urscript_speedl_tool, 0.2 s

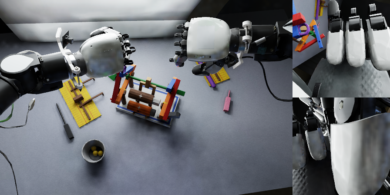R 106 547 321, -33 93 -14, 92 29 -25, 25, tips 22 99 80, 27 52 86, 23 74 8, 40 72 -2, 58 70 -13. L -105 537 376, 9 89 44, 97 -18 17, 90, tips 30 -133 70, 34 -18 82, 15 -76 6, 30 -74 -6, 46 -72 -18. Camera 744, 0 92 40, 100 0 0

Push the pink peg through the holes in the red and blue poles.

speedl(in_tool([0.028, 0.070, 0.030, 0.14, 0.70, -0.01]), a=5) # right
rq_move(171) # right
set_thumb([0.000, 0.000, 0.000]) # right
set_index([0.000, 0.000, 0.000]) # right
set_middle([0.000, 0.000, 0.000]) # right
set_ring([0.000, 0.000, 0.000]) # right
set_little([0.000, 0.000, 0.000]) # right
speedl(in_tool([0.000, 0.000, 0.000, 0.00, 0.00, 0.00]), a=5) # left
rq_move(5) # left
set_thumb([0.000, 0.000, 0.000]) # left
set_index([0.000, 0.000, 0.000]) # left
set_middle([0.000, 0.000, 0.000]) # left
set_ring([0.000, 0.000, 0.000]) # left
set_little([0.000, 0.000, 0.000]) # left
